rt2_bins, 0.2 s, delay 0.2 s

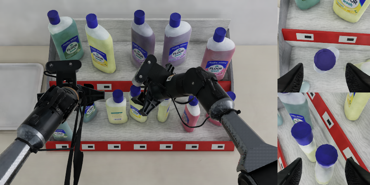R 429 -16 196, 31 58 -75, 88 -48 0, 57. L 412 162 217, 56 3 -83, 4 -100 -1, 56. Camera 5 -6 967, 48 0 -88, -1 -100 0

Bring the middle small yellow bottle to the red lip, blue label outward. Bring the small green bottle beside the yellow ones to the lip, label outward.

0 129 131 124 127 129 127 142 132 128 124 128 128 128 143
